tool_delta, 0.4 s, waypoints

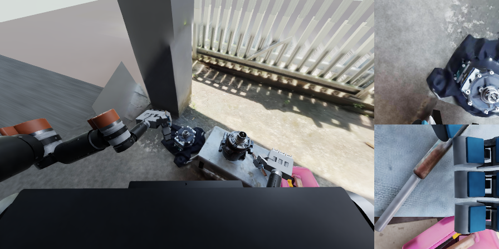R 446 735 262, -1 99 -13, -95 -5 -32, 1, tips -100 -75 128, -80 -81 110, -56 -98 108, -31 -113 102. L -120 594 390, 4 95 -32, -32 31 89, 109, tips -103 46 144, -138 176 141, -108 191 140, -76 201 139. Base. Camera 993, 0 79 61, 100 0 0

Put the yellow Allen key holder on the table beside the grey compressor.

R502501480500500500556t499513510i479467526m480466527r482466528 L500500500500500500503t500500500i500500500m500499500r500500500 B500500500
